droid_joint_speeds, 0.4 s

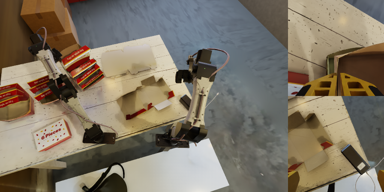R joints -13 77 97 -85 -5 -11, 270 -277 305, 45 -1 -89, -1 -100 0, 94. L joints 36 134 143 -68 8 -13, 462 541 197, 48 18 -86, 68 -70 23, 2. Camera -195 -41 989, 46 0 -89, 3 -100 2

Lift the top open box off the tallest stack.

[0.00, 0.00, 0.00, 0.00, 0.00, 0.00, 0.00, 0.00, 0.02, 0.03, -0.02, 0.00, 0.00, 1.00]
